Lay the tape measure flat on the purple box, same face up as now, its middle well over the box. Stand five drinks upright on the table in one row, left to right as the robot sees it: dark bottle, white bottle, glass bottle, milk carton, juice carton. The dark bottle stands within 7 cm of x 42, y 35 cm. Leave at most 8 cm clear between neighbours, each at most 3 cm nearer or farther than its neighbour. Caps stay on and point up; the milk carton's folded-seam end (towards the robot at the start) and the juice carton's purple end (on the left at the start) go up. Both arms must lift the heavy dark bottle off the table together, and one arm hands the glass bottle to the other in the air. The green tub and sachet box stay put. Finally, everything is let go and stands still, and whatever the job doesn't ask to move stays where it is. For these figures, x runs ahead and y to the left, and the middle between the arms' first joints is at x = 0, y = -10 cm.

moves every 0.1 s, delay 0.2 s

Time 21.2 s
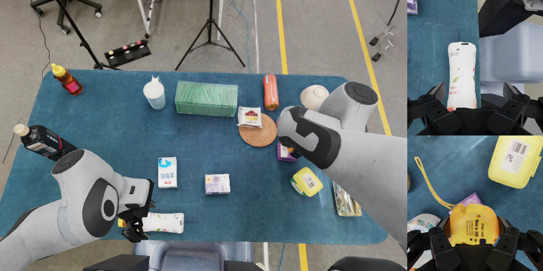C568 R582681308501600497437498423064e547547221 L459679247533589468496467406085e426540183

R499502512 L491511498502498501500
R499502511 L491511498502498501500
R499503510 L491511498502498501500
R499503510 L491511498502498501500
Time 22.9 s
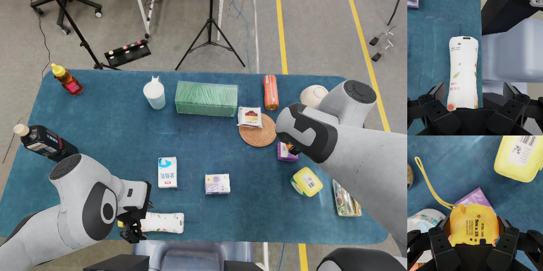C568 R581681311500600499437500423064e546548223 L457682247533590470498469405085e426540184

hold
hold
hold
hold
hold
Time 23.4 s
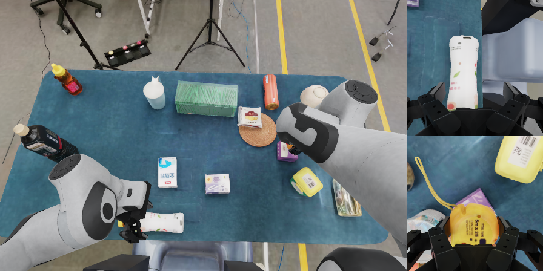C568 R582681311500600500437500423064e546548223 L457682247533589470498469405085e426540185

R499508501 L502511500
R499517502 L504522501
R500526501499499501490 L505533500
R500533501 L506540498
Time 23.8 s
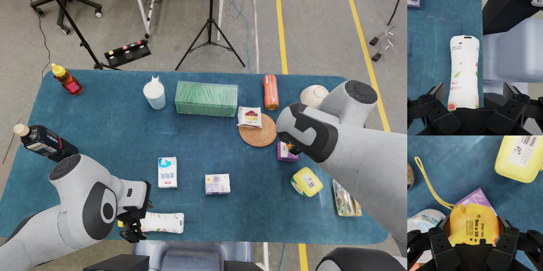C568 R581681311500600500437500423064e546549224 L457683247533590471498470405085e426539187

R499533501 L506540498
R499531502 L507538499
R500525502 L508531502
R500520502 L510525504
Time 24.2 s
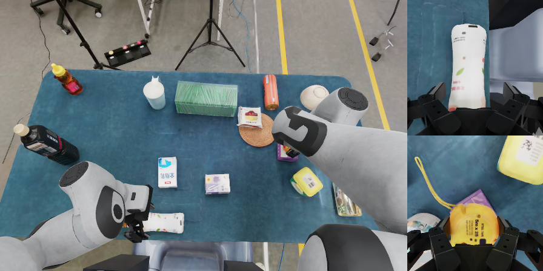C568 R581689311500600499437499422064e546551229 L456693246532590471499470405085e426540200

R501514502 L510517506
R500511502 L510512507
R500511502 L509507507
R500512501 L509504507
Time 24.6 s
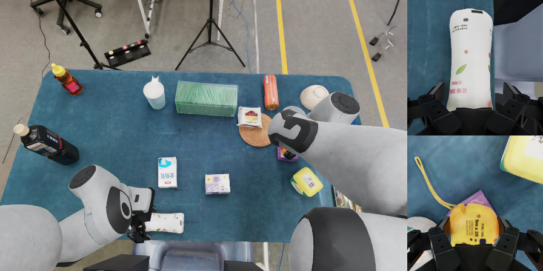C568 R581694311500600499437499422064e545554232 L456701245532590470498468405085e426542214

R500511501 L508502507
R500511501 L507500507
R500511501500500500521 L507499506501501499460
R500512501500500500521 L507499506501501499460
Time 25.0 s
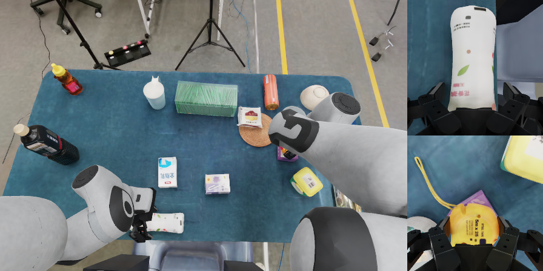C568 R581694311500600499437499422064e546554233 L456703245532589469498468405085e425543217

R500512501500500500521 L507499506501500499460
R500511500500500500514 L507500503500500499460
R498493497 L506479502500500499460e503492468
R496474495 L506461502500500499460
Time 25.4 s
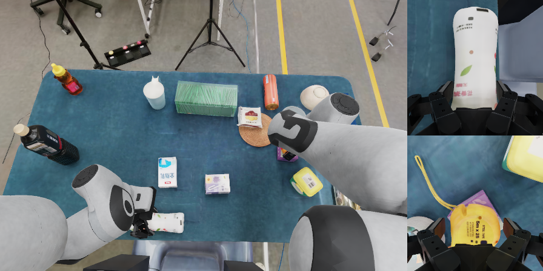C568 R582695311501600500437500422084e546554233 L457703246533590470498469405063e425543217

R499456492499502501500 L504438515500500505460
R503442487498504501500 L501418530500500511490
R527448473498514501500 L495411550501498521490
R548461460498524501500 L489412563502497527490e510495437
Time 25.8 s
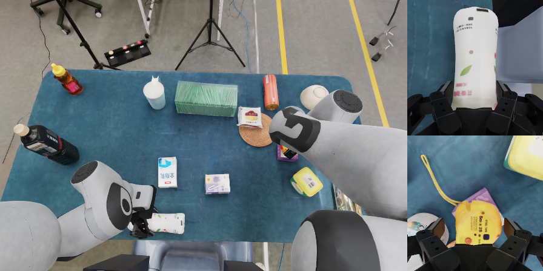C568 R582690313500600501437501422085e546553230 L458698247532589467498466406062e426541211

R566478446498531500500 L480421569501496533490e510499473
R574491437496535500500 L474430571499495537490
R572495432496536500500 L467441569497494539490
R567495432496537500500 L463448568497494539490
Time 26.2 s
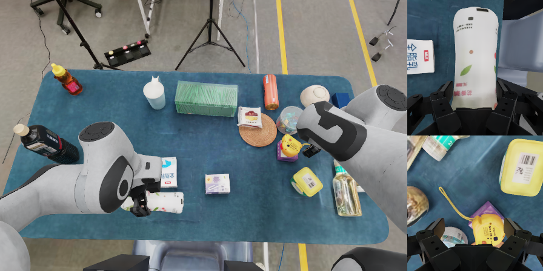C568 R597678306499600502421501439085e549547221 L456676264509594468507468406062e426539197

R556492429497537501500 L458459565496493538490
R547490426498537501500 L454467562496493539490
R529496426498533501500 L446476557496492539490
R513502427498530502500 L441481554497492540490
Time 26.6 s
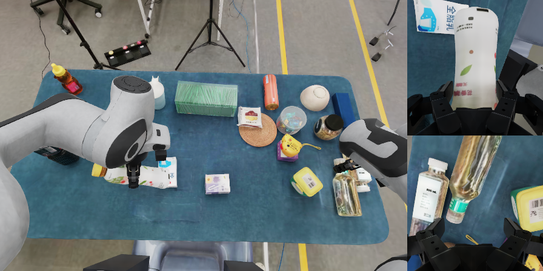C568 R621677287501600501404501473085e555546216 L445662281474591467521472407062e426541207

R498517448499520502500 L434486549498493541490
R491529468499511501500 L428489544499493542490
R488526484499505500500 L421494538500494544490
R489519493 L417496534500494545490
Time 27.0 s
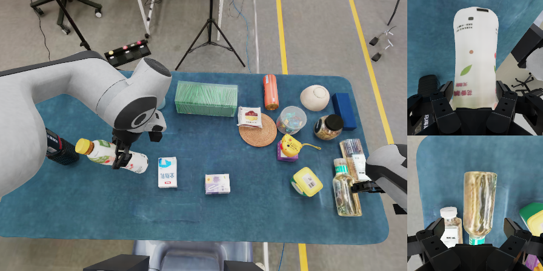C568 R629678269499600500400499501085e557544210 L428661293446574460534476409063e420547229

R492512496 L421502528501495542490
R494508497 L427507524502496538490
R495507497 L450510521504498529490
R495507497 L470510519505500521490
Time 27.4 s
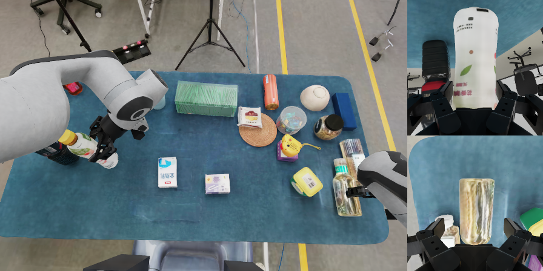C568 R627682267500600500400500503085e557544210 L405669299426549454545486412063e417559246

R495507497 L486495519506501516490
R495507497 L493480520507502514490
R495507497 L494468521507503513490
R495506496 L493469521508503511490
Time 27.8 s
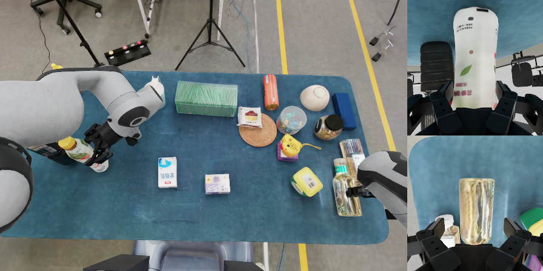C568 R627682267500600500400500503085e557544211 L396681299422539451549489414063e416569256

R497505496 L491469519507502511490
R499503497 L490469518507502511490
R500501498 L489469517507502511490e511492494
L489470517507502511490
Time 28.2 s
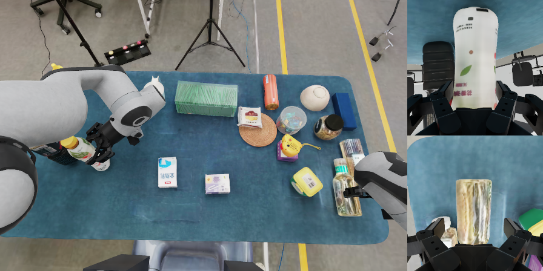C568 R626683267499600499400499504085e558544211 L398680300422539451549490413062e417569257

L490470517507502511490
L492470517507502510490
L492469517507502510490
L492470516507502510490
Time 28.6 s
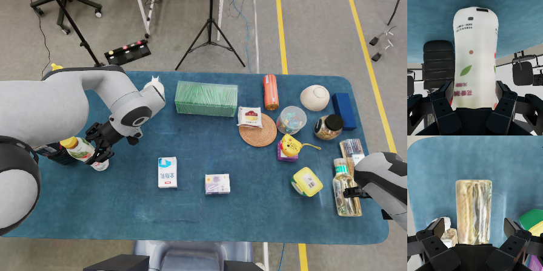C568 R626684267499600499400499504085e558545211 L397680300421538452549491413062e418569257

L492470516507502510490
L491470516507502510490
L491470516507502510490
L491470516507502509490
L491470516507502509490
R500500500 L500500500500500500490
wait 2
